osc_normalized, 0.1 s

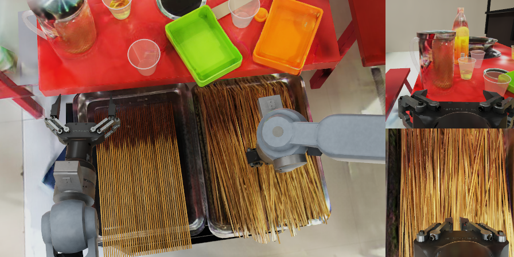R 358 -152 74, 5 0 -100, -1 -100 0, 13. L 540 202 222, 94 -16 -28, -18 -98 -2, 103. Camera 117 54 1287, 28 -5 -96, -18 -98 0

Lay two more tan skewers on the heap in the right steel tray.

[-0.004, 0.034, 0.064, -0.008, 0.010, -0.007, 0.72, 0.000, 0.000, 0.000, 0.000, 0.000, 0.000, -1.00]
